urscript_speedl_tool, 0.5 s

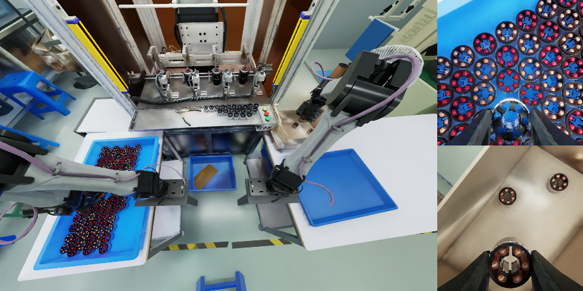R 489 535 472, 30 91 29, 70 -1 -71, 34. L -568 603 73, -50 83 24, 43 0 90, 32. Camera 565, 1 88 47, 100 -1 0

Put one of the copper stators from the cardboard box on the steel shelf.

speedl(in_tool([-0.100, -0.127, -0.111, 0.19, 0.01, -0.40]), a=5) # right
rq_move(174) # right
speedl(in_tool([0.056, 0.240, -0.070, -0.18, 0.00, 0.28]), a=5) # left
rq_move(178) # left
